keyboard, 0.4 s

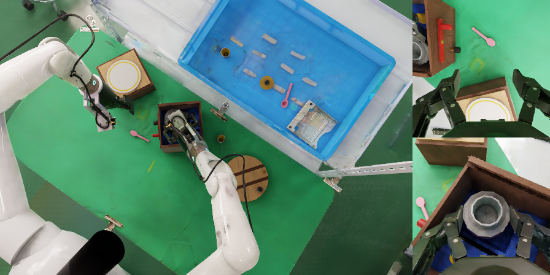R -118 1436 306, -38 70 60, 84 0 54, 68. L -291 1351 303, 17 98 -13, -98 15 -15, 78. Camera 1539, 0 99 16, 100 0 0

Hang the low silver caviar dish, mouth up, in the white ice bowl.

R> f1 s1 z15
